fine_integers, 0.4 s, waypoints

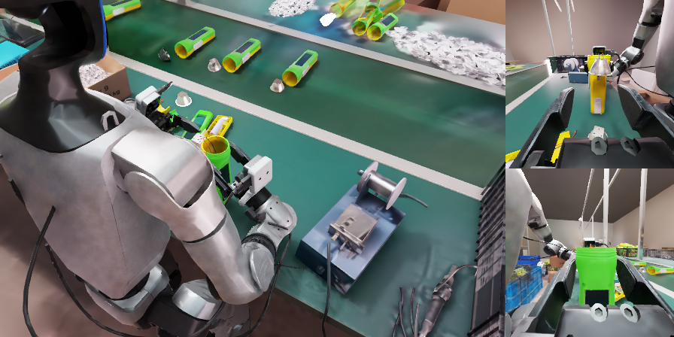R 194 -55 144, 17 89 42, 98 -18 -1, 51. L 213 35 121, -6 -99 14, -100 6 -1, 59. Camera -180 -361 629, 57 35 -74, 52 -85 0
19400,-5522,14423,-9869,-8101,-15410,5123,21289,3453,12118,10596,-11425,12293,5886

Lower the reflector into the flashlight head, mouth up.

19391,-5535,14422,-9867,-8091,-15420,1088,20107,-2036,13547,10202,-10955,13088,5955
